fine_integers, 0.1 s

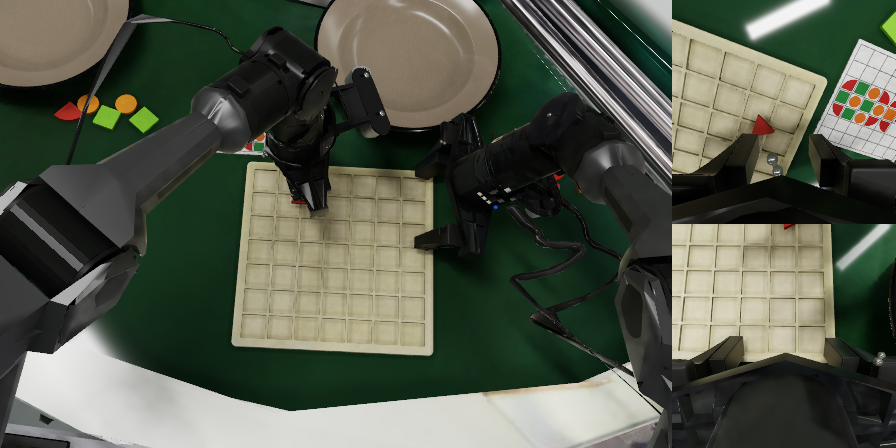R 365 -105 21, -5 50 -86, 100 10 0, 76. L 379 48 46, 6 -4 -100, 91 42 3, 42. Camera -7 -1 865, 37 0 -93, 12 -99 5
36525,-10456,2071,-18205,-20039,-4959,7587,37864,4784,4629,16503,25887,-111,4225

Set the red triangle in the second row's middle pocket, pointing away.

35747,-10836,478,-18259,-19854,-4361,7595,36981,4362,4747,19217,24134,115,4270
